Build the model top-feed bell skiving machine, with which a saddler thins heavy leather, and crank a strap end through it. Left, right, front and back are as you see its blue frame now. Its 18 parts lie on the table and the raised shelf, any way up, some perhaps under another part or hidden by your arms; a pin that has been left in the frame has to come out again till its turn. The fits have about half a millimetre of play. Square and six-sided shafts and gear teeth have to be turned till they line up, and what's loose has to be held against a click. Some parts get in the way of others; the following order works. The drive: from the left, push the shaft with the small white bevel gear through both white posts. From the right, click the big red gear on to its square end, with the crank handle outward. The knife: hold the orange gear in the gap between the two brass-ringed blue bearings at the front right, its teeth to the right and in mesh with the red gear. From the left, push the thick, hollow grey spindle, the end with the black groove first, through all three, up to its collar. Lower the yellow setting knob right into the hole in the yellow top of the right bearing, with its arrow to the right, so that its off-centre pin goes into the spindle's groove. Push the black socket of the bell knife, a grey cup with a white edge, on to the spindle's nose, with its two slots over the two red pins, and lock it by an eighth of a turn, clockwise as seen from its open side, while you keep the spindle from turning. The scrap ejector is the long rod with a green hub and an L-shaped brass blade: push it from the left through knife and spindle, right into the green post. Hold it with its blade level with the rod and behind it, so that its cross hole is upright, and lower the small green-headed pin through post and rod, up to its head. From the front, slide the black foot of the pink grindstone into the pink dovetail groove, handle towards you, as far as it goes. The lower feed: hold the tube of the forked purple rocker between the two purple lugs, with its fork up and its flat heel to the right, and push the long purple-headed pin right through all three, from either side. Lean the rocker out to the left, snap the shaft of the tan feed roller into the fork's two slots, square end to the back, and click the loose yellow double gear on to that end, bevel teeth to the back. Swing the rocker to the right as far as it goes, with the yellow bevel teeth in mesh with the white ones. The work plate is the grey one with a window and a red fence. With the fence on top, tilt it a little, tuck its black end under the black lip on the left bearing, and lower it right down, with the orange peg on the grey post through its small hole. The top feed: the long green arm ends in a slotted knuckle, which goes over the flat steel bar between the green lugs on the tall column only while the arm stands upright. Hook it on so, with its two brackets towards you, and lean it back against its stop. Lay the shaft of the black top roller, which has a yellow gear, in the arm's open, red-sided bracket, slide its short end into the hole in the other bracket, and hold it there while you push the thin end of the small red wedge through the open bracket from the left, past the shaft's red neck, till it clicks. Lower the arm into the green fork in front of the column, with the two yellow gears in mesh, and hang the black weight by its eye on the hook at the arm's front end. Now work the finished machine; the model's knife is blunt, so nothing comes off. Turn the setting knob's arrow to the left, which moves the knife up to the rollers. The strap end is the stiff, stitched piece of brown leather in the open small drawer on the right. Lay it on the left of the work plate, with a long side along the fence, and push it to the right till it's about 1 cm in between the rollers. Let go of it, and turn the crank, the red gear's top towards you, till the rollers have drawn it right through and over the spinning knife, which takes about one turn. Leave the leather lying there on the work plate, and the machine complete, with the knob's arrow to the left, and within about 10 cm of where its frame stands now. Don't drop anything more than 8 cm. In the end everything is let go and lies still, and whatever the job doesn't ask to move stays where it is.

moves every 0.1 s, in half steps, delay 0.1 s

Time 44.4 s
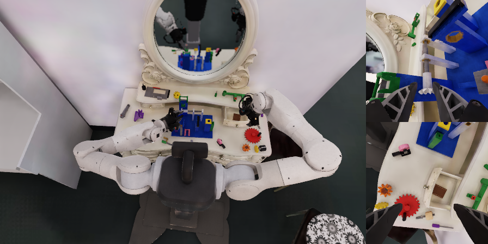C562 R588756394491598520477478595083e620677309 L500778413563543565496585448025e395732330

L496502500
L496502500
L496504502
L496504502
L496504502
L496504502
L496504502
L496504502
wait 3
R500460500500500500460
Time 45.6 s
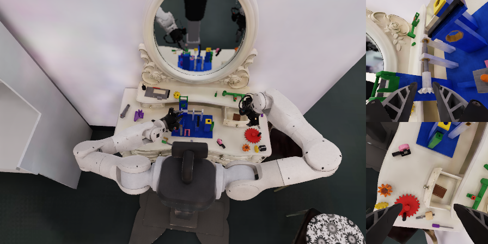C562 R588756394491598520477478595083e620677308 L500778413562543565496585447025e394732330

R500420500500500500460
R501434508504500500473
R500476506502500500493
hold
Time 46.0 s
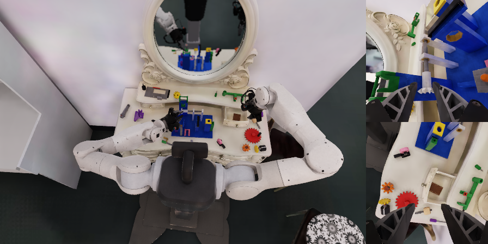C562 R588746394491598520477478595044e619675307 L500778413562543565496585447025e394732330

hold
hold
R502510502498502500500e498496504
R508540505492512499500e490488523
R521580506486522495500e478478546
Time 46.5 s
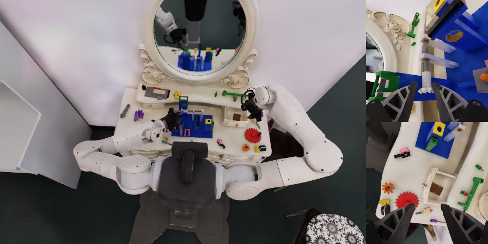C562 R588748394492598519479479596044e618674309 L500778413562543565496585447025e394732330

R536618501481530490500e466474571
R554640494478536482500e457480590
R567648484478534474500e450494602
R572642478479528470500e446508605
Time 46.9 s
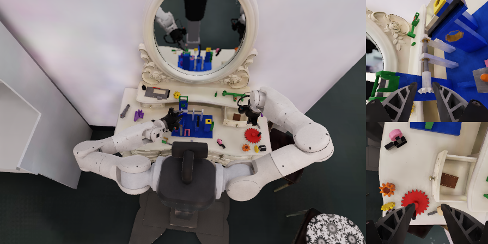C562 R597774395506600507502493600044e610670325 L500778413562543565496585447025e394732330

R570624472483522469500e450520596
R560594473488514471500e458524576
R538558479490506481500e474520546
R517524491495502492500e490510519
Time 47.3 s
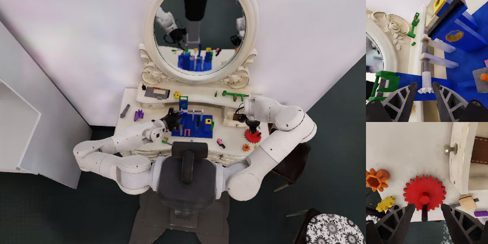C562 R608793391524597497512500599044e602672340 L500778413562543565496585447025e394732330

R506506498
hold
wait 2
R504510498
R506520498
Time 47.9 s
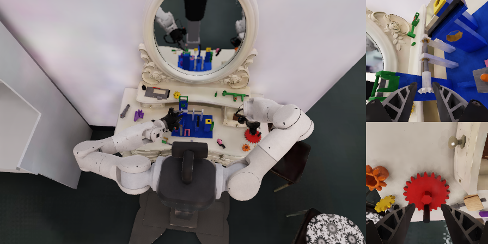C562 R609794391525597497512500599044e601673342 L500778413562543565496585447025e394732330

R508524497
R506522498
R504520498
R504518500
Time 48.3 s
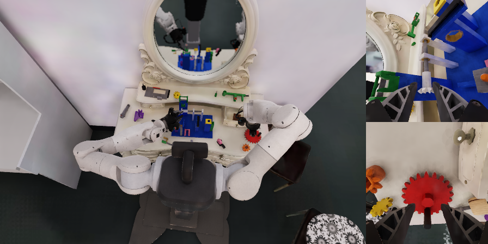C562 R610798390525597496512501599044e601676343 L500778413562543565496585447025e394732330

R504516500
R502514500
R502512500502500502500
R502512500
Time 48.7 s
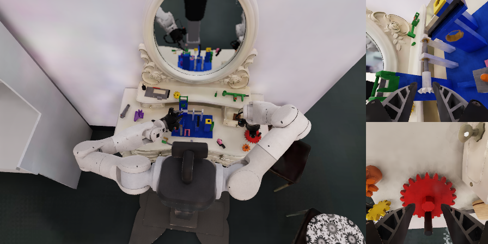C562 R611801390525597497513500599044e602678344 L500778413562543565496585447025e394732330

R502512500
R502510500
R502510502
R502508500
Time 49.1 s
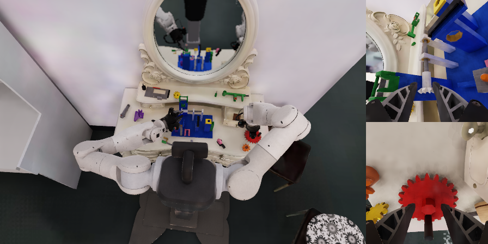C562 R611803390525597497513500599044e602679345 L500778413562543565496585447025e394732330

R502508500
R502510502
R502510502
R502510500
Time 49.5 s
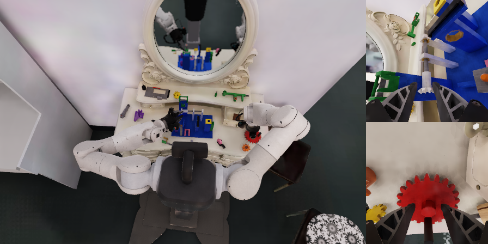C562 R611805390525597497513500599044e602680345 L500778413562543565496585447025e394732330

R502510500
R502510500
R502508502
R502506502
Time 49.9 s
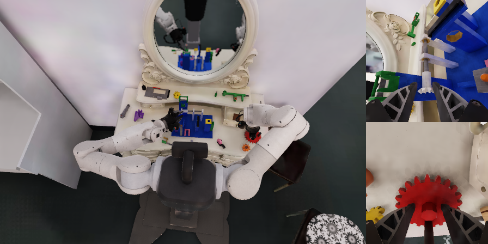C562 R612807390525597497513500599044e603681346 L500778413562543565496585447025e394732330

hold
R500500500500500502460
R500500502500500502460
R500500502500500500471
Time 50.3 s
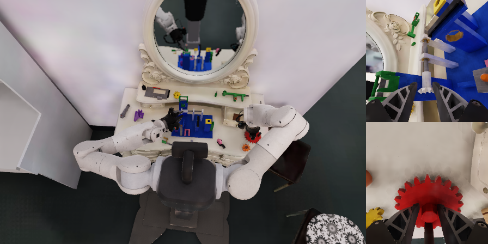C562 R612807390524597497513500599022e603682346 L500778413562543565496585447025e394732330

R500500502500500500479
R500500500500500500479
R500500500500500500479
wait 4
R500488500 L498496494504506500475
